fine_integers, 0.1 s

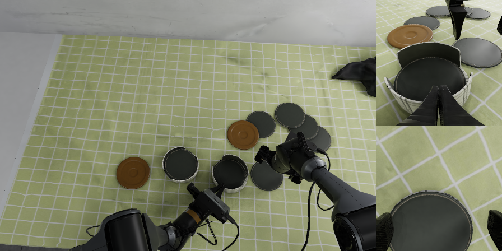R 310 -228 33, 12 -10 -99, -49 -87 3, 93. L 233 -54 45, 71 -62 -34, -65 -76 1, 0. Camera 17 44 931, 43 1 -90, 5 -100 1
30994,-22820,3313,29653,-7765,2243,9330,23336,-5359,4522,21441,-7918,15013,0

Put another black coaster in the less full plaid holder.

31399,-22753,3517,29779,-7840,2324,9210,22530,-4633,1745,22279,-8425,14127,0
